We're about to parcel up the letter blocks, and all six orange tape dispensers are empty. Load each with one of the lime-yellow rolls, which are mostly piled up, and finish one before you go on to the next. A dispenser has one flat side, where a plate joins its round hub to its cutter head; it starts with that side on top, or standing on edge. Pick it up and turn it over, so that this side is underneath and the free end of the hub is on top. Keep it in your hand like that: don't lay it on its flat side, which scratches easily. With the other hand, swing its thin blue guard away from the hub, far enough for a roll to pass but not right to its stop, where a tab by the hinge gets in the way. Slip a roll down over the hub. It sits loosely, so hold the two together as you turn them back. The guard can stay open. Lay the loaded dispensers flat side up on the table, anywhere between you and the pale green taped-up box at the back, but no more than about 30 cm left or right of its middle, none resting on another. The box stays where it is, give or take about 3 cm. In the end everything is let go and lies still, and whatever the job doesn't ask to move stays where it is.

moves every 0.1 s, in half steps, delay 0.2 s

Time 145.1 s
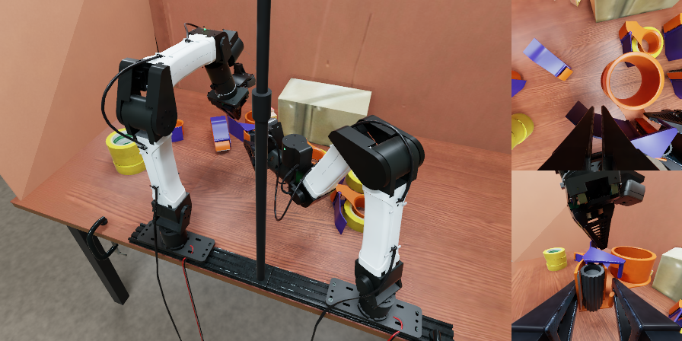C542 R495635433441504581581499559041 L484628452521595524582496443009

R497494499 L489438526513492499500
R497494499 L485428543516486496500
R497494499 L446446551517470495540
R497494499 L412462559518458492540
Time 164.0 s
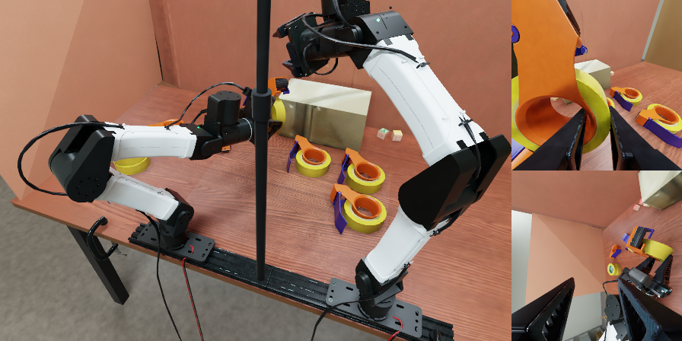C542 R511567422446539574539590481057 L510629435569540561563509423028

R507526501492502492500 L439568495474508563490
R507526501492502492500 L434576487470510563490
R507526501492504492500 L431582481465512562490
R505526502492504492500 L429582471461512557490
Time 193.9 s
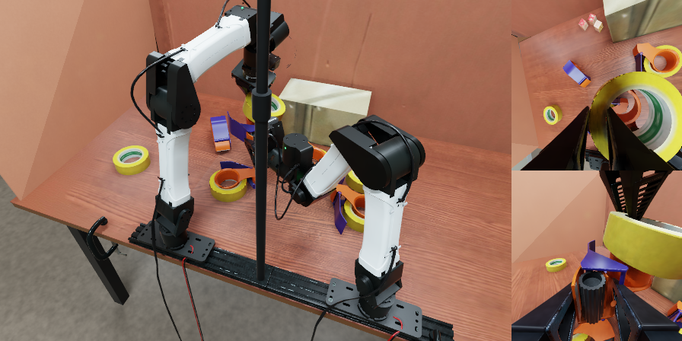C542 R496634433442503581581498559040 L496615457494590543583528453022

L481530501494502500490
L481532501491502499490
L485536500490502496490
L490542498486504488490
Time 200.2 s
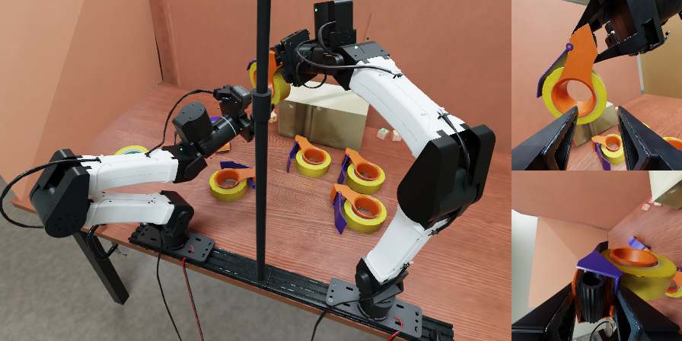C542 R509575433443530576533594487040 L505599425575473561566522428053

R500506504
R500506504
R500506504
R500508504
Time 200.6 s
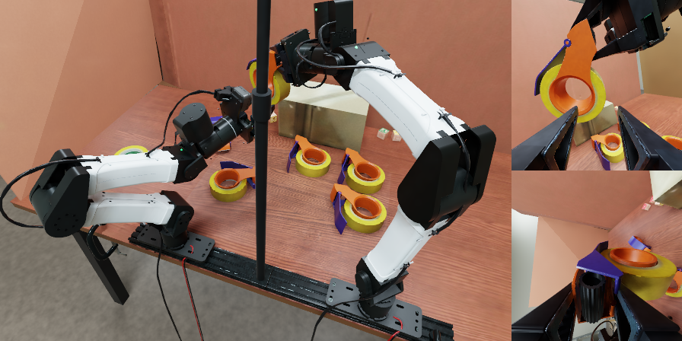C542 R509575433443530576533594488040 L505599425575474561566522428053

R500508504
R500508504
R500508504
R500508504
R500508504 L500486506503498497500
R500508504 L502472514504498494500
R500508504 L513464527504498494500
R500508504 L525450535506498493500
R500508504 L535442542505498491500
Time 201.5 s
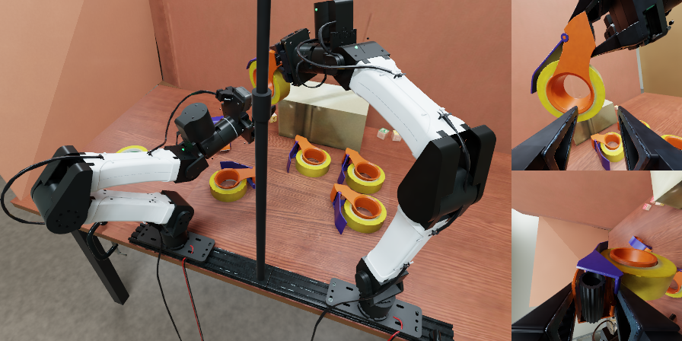C542 R509575433442530576533594488040 L507601427575476561566522428053

R499508503 L541440541507498491500
R499508503 L534452534505498491500
R499506503 L523458525506498493500
R497504499 L512460512506500493460
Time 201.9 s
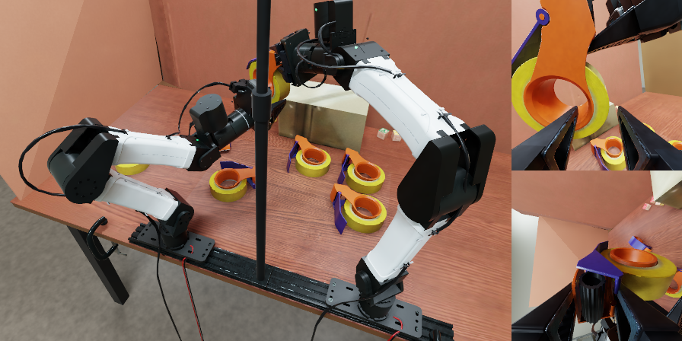C542 R509576434443530577533594487040 L514599434575477561566522428053

L508462503506502493460
R496498495 L507476497504504494468
R496496495 L503482501499502492470
R496498495 L503482501499502492470
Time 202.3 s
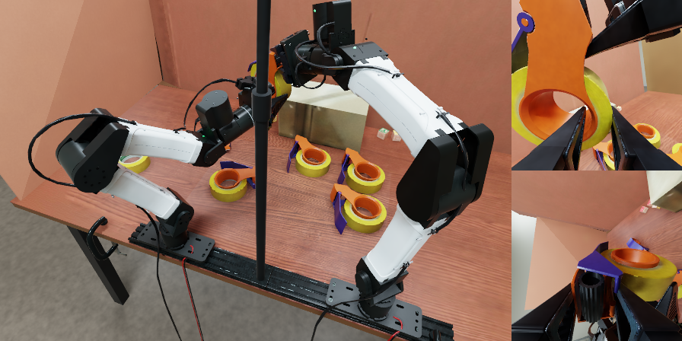C542 R509576434444531577535593487040 L516599435576477561565525429031

R496498495 L502480499499502492470
R496498495 L502480499499502492490
R496498495 L502480499499502492490
R496498495499496503514 L502480499499504492490
R496498495499496503509 L502480499499504492490
R497498497499496503507 L501482502499502492490
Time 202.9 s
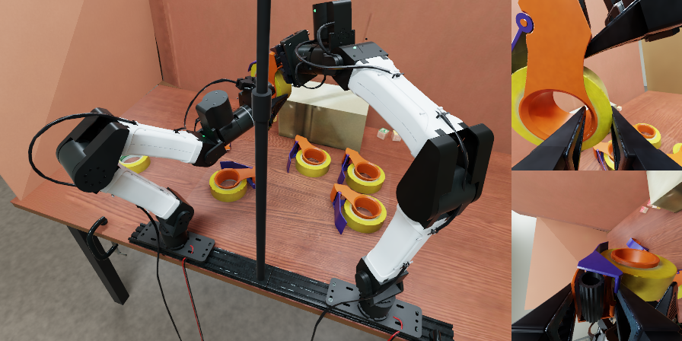C542 R509576434444531577534593487040 L516599435576477561565526429031

R506510498 L497476503503498492473
R506510500 L497478503505498496473
R509508501498504494500 L496478502506498498473
R506508500 L496478502506498498490
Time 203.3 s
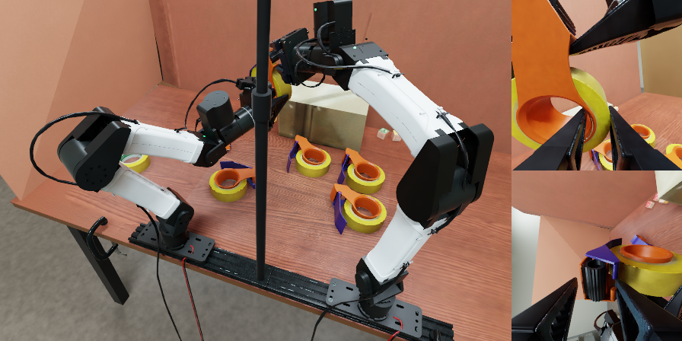C542 R508575434441529575531594489049 L517600435577478560564521426028

R505506502 L496478502506498498490
R516510496500502494500 L497478499507498497490
R528516488497502493500 L497480499506498498490
R544504464500502494508 L497486499
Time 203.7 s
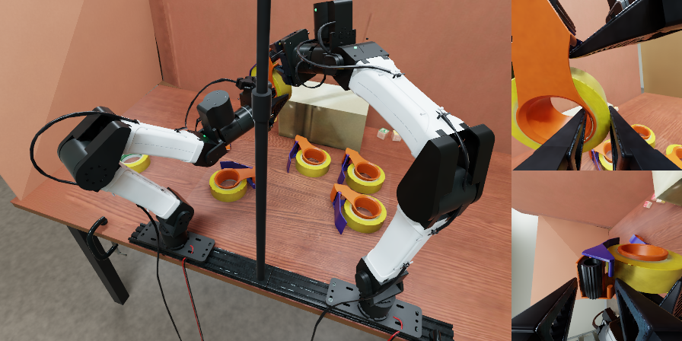C542 R508576433441530575532594487049 L517599435576477560565521427028

R556498446498502494508 L498486501
R554496449500504496505 L509508505495500509490
R545494462501504497500 L520528507486500519490
R529512486498504496500 L537568500472504538490
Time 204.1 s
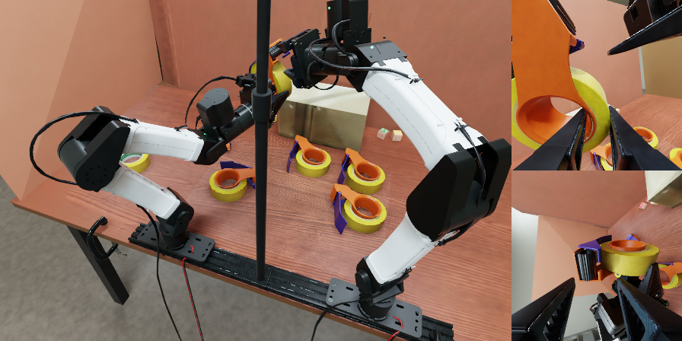C542 R515571424442530575532594488056 L517597435576477561565522427028

R515528505493504494500 L547592493463508550490
R502530510493502494500 L547610478458512559490
R494522507494500496500 L543614469458512561490
R495520509 L535616455459514563490
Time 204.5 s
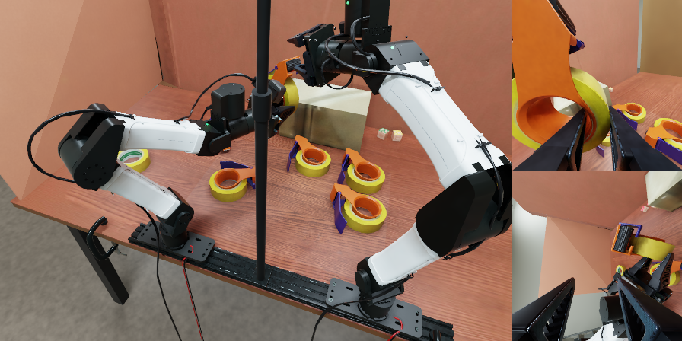C542 R518569420442528576532594489056 L523614435579516559555522420028

R498518512 L528616447460514565490
R498518512 L515614437461516566490
R498518512 L508612432461516568490
R498518512 L497612425462516570490
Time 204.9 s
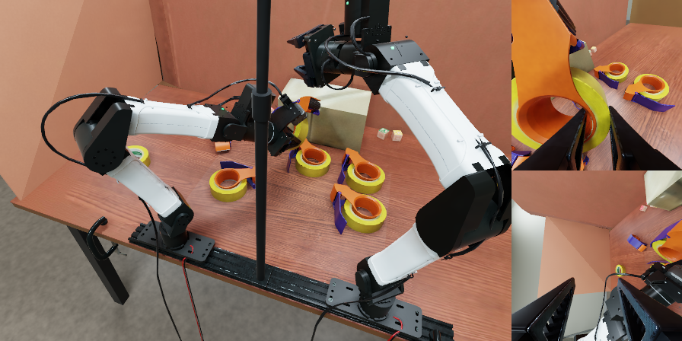C542 R518569420442529576532594489056 L527636425567562541538518409028

R498518512 L491614421463516572490
R498518512 L478614427468514568490
R500518511 L470616434472510564490
R499514509 L473592455482504545490
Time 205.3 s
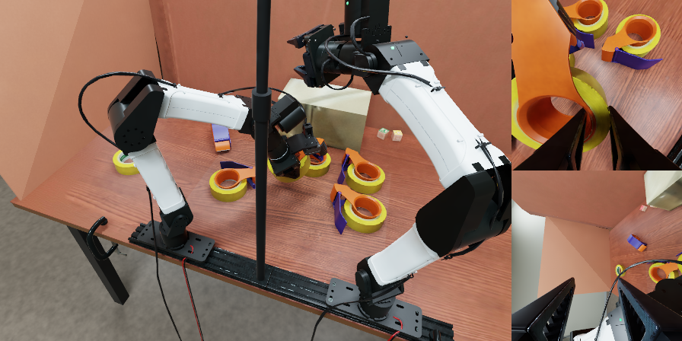C542 R518569420442529576532594488056 L525656410534593514519508402028

R500510506 L479570472488500529490
R502508504 L484540487495498515490
R501506502 L485526491496496510490
R500504500 L486522493498496510490
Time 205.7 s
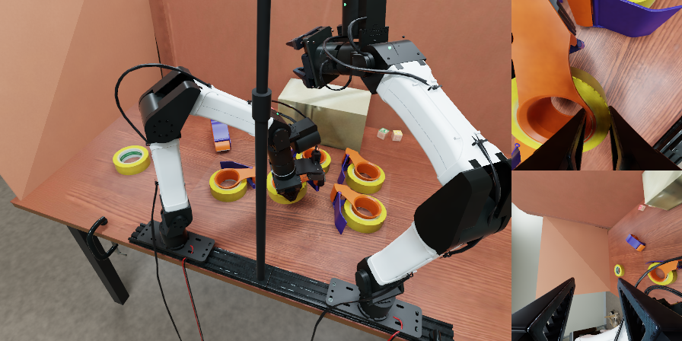C542 R518570421442530575533594488056 L524664406522597508515505401028

R500504500 L486520493497496508490
R500504500 L486520493497496508490
R500504500 L486520493498496510490
L486520493497496508490
L487516495499496507490
L488510496
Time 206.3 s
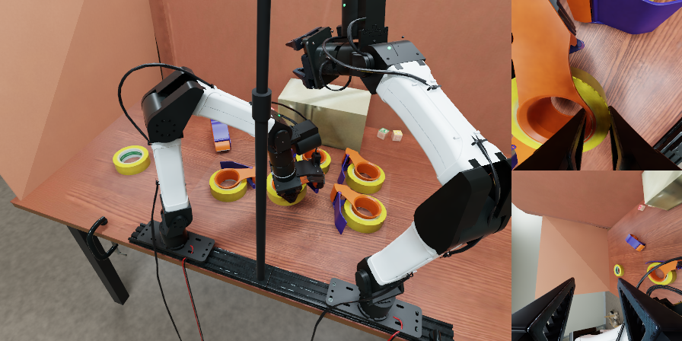C542 R518571421442531575533594487056 L523666405520598507515504401028

L488508496
L488508496
L490508496
L492508497
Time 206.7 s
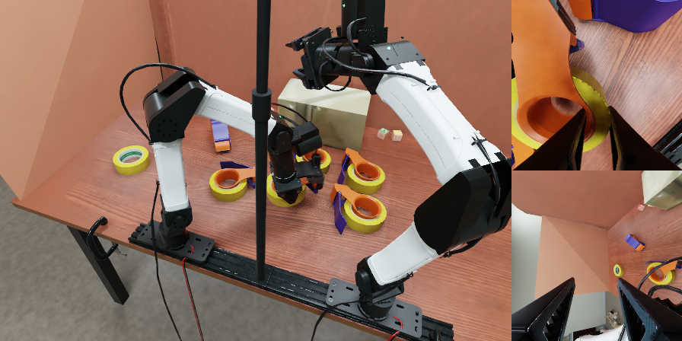C542 R518571421442531575533594487056 L523666405520598508517505402028

L492508497
L492506497
L495504498
hold
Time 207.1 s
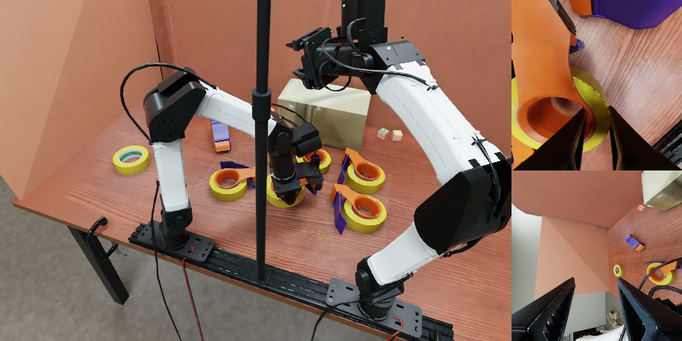C542 R518571421442531575533594487056 L522667405518598508517505402028

hold
hold
L495508498496512502490
L487516495494522502490
L484524492493534503490
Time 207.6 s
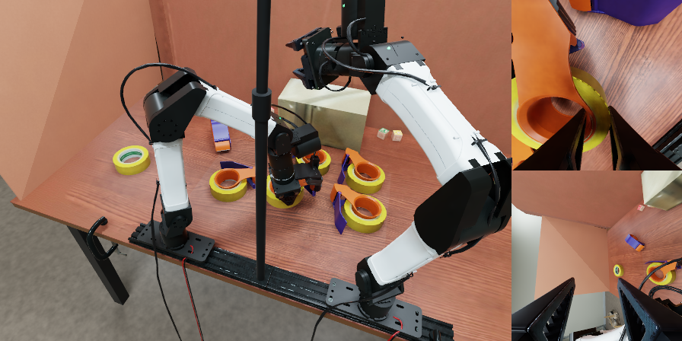C542 R518571421442531575533594487056 L522667405518598507516505401028

L484526494491542504490
L489528500492538501490
L490530502494530500490
L496532502494520500490
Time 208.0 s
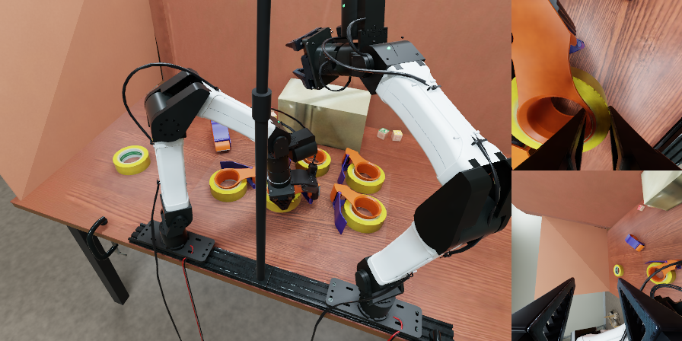C542 R518571421442531575533594487056 L518672404514599502498502400028

L501530502495512498490
L508522503498506496490
L507514501
L510502498498502494518
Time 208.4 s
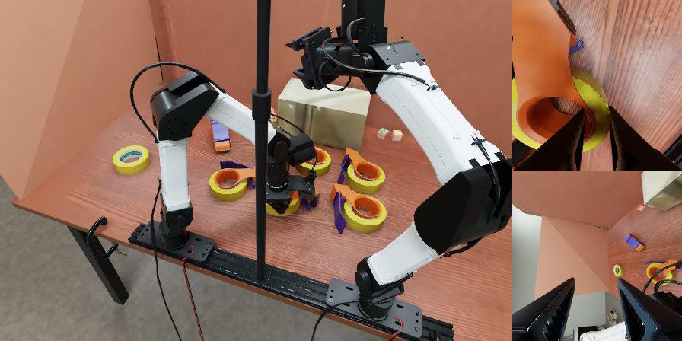C542 R518571421442531575533594487056 L518676405514599502492503400028

L514488498499504492518
L515478500496502491515
L512468504494500490500
L513438505490494487500
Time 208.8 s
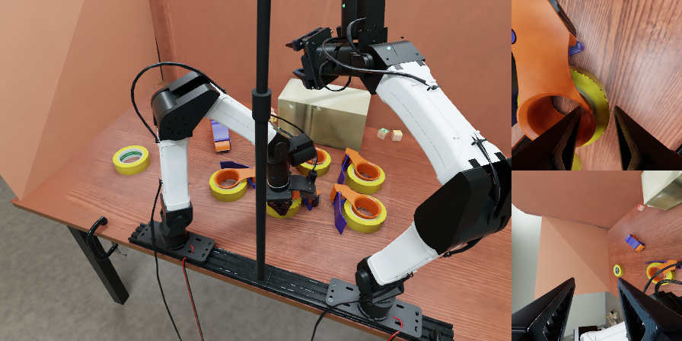C542 R518571421442531575533594487056 L518676405514599503492504400044

L516408508489490483500
L515406537481468480500
L508422562474446479500
L490444595465422478500
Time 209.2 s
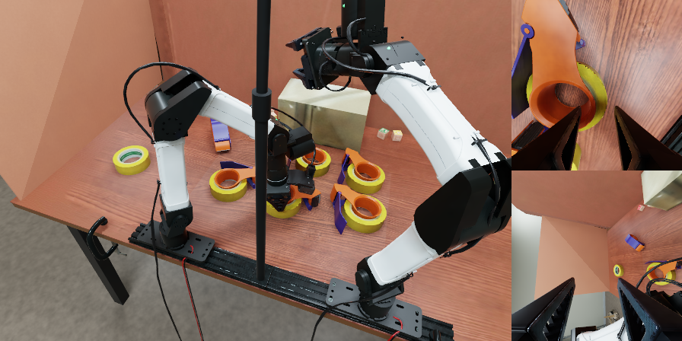C542 R518571421442531575533594487056 L517666408516599498501498400044

L479452615462410477500
L471456623459404476514
L466464621459404474514
L457466615457404470507
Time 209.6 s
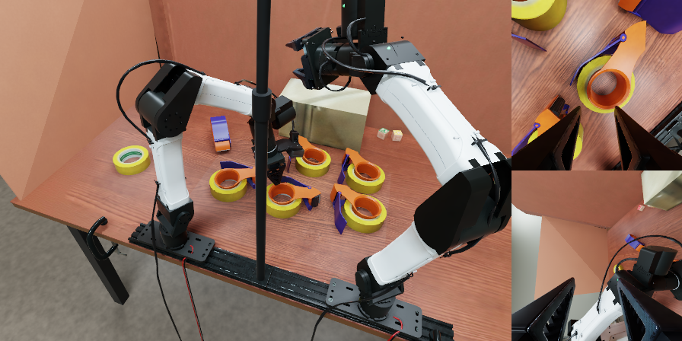C542 R518571421442531575533594487056 L510660426524597494542484411052

L452462618456402467500
L446460618453402461500
L442460620455402456500
L437462618456406451500
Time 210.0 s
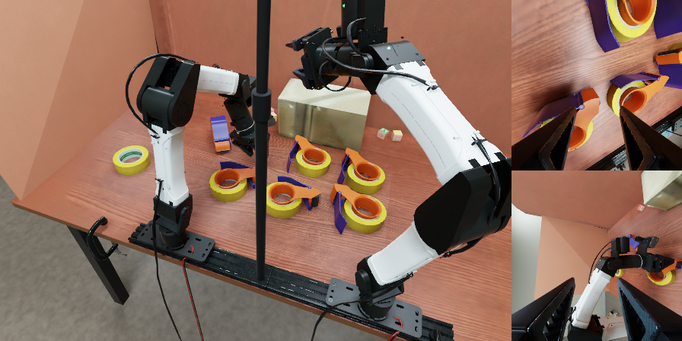C542 R518571421442531575533594487056 L496656449541591494580460456058

L434462617455408449500
L428464617456412442500
L424466619457414440500
L417472617460420435500
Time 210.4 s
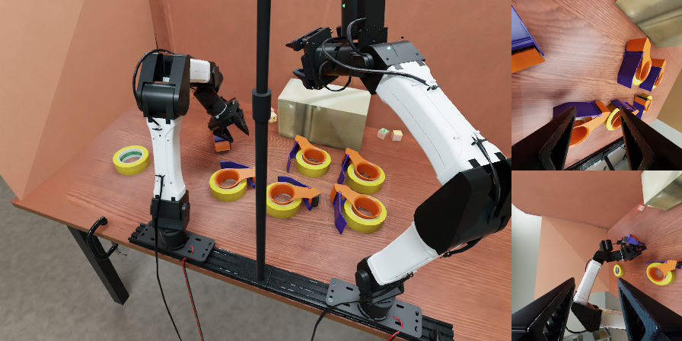C542 R518571421442531575533594487056 L481653469561580503579440509058

L413474619462424429500
L406484617464430424500
L402490617465434421500
L404512607468440424500
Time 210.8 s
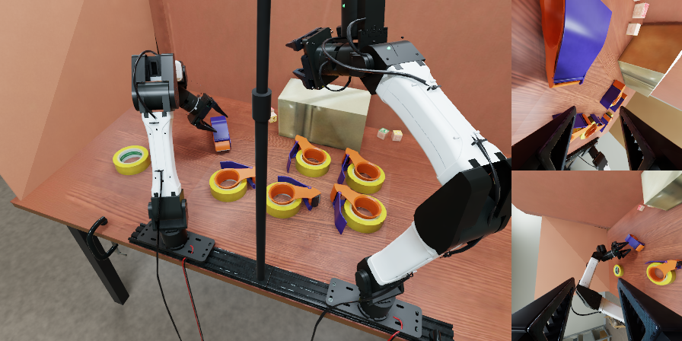C542 R518571421442531575533594487056 L465654485575564516552428546058

L409532594468448429500
L444540567474464444500
L473540550485476459500
L498512531495488472500
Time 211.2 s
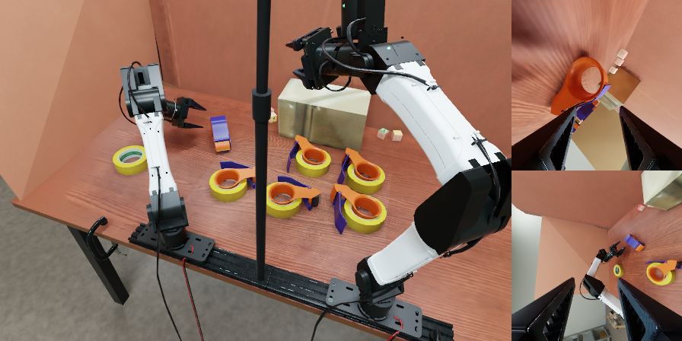C542 R518571421442531575533594487056 L449663501583544533513427567058

L511494517498496479500
L514494503498500484500
L513498499498502486500
L509498496498504486500
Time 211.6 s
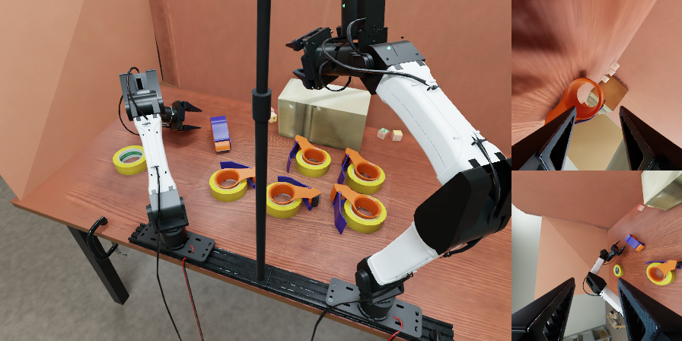C542 R518571421442531575533594487056 L448665506584540538505426567058

L507498497499504487500
L506498500502502488500
L505496502504502490500
L504496500502502490500
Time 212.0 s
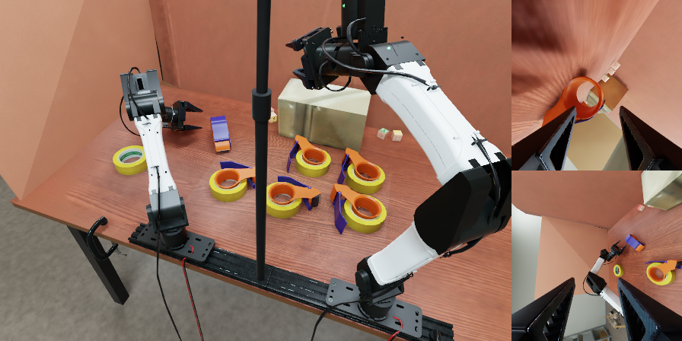C542 R518571421442531575533594487056 L449665505585539537504427569058

L504500498500502494500
hold
L499496503
L497494503
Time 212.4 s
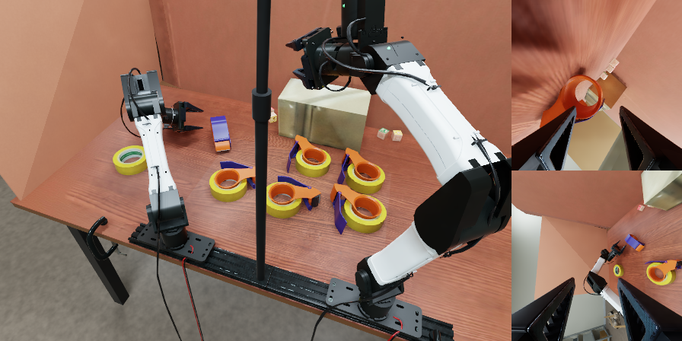C542 R518571421442531575533594487056 L449665505586535536501427568058

L497494503
hold
hold
hold
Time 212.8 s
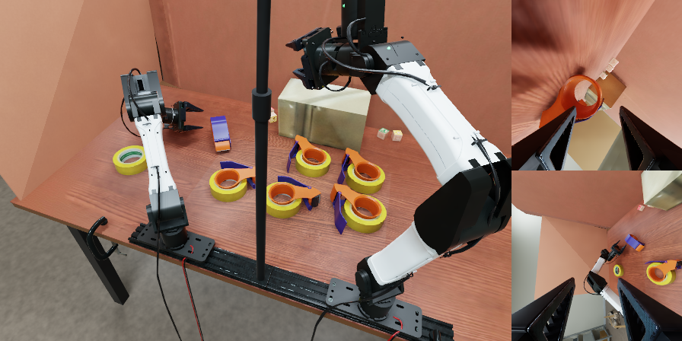C542 R518571421442531575533594487056 L449664505586535536502426567058

hold
L510502502493496503500
L521502504484492504500
L540508512480490504500
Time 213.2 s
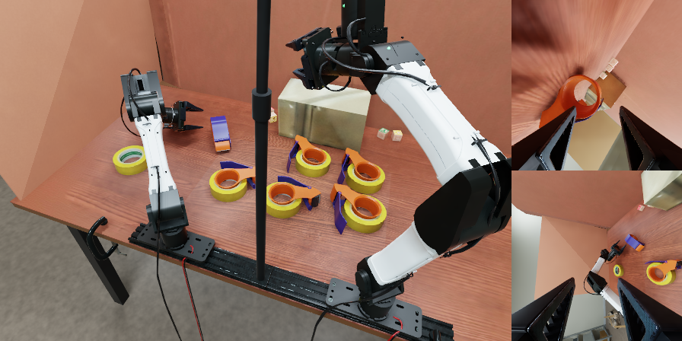C542 R518571421442531575533594487056 L449664505586535536502426567058

L555512512479490502500
L559518512483494501500
L558526508487496499500
L538522503489496500500
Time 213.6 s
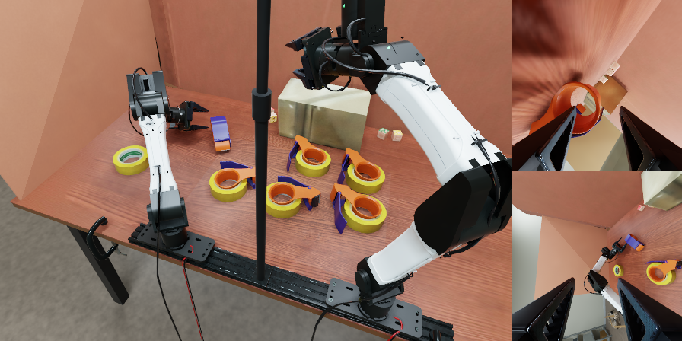C542 R518571421442531575533594487056 L457667509585538536502429570058

L526522494489496500500
L511518491489496500460
L507512491491498499460
L497508493493496499464
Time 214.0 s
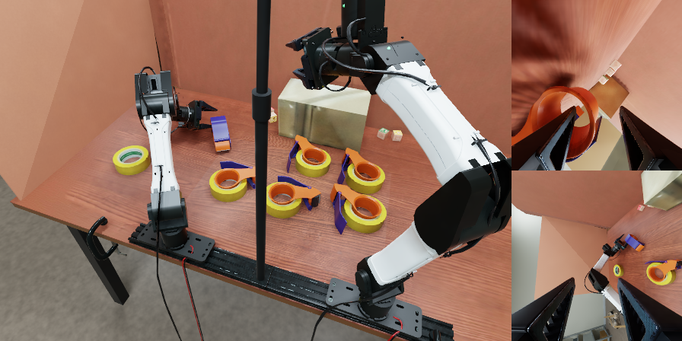C542 R518571421442531575533594487056 L462668511585537536502428570037

L487506495495496498481
L489506494495496498493
L493506494495496498493
R503502501502502499500 L493506494495496498493
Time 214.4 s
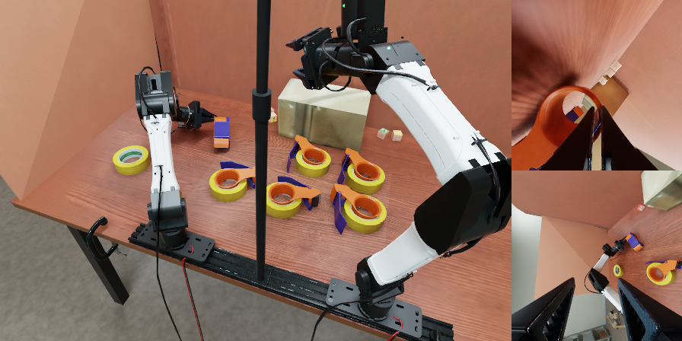C542 R518571421442531575533593487056 L462668511585538537502428570008

R504502505502504499500 L495506493495496498493
R509514520501512497500 L495496489491494495493
R514522538502520495500 L498484484487492490493
R510546561502530495500 L498468479485486485493
R506564582502538495500 L498450479486480482493
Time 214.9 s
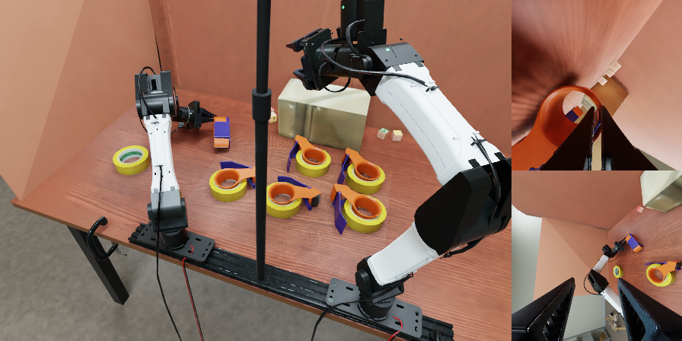C542 R518572424446529579533594488056 L462668511586535537498429571008

R496586595501544497514 L505418487494476481493
R494598600500550500514 L510388498503476481493
R490598591503554507507 L522350510508480484493
R491594582506556515500 L529330518509486485493
